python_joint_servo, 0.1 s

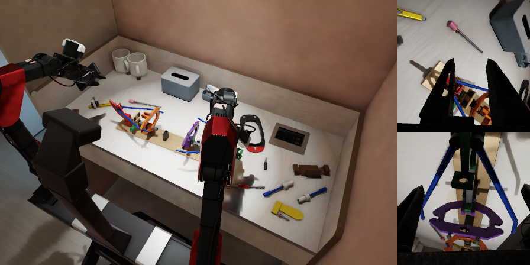R joints 22 126 -121 73 6 106, 368 -161 118, 18 17 -97, -98 -10 -20, 100. L joints 0 91 -73 31 -3 -57, 346 343 199, 70 4 -71, 62 -52 59, 30. Camera -192 -428 854, 57 35 -74, 52 -85 0
right.servo_j([0.382, 2.202, -2.104, 1.275, 0.107, 1.842])
right.gripper.move(0.100)
left.servo_j([0.004, 1.593, -1.268, 0.538, -0.054, -0.996])
left.gripper.move(0.030)

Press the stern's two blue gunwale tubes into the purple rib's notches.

right.servo_j([0.388, 2.209, -2.118, 1.258, 0.118, 1.851])
right.gripper.move(0.101)
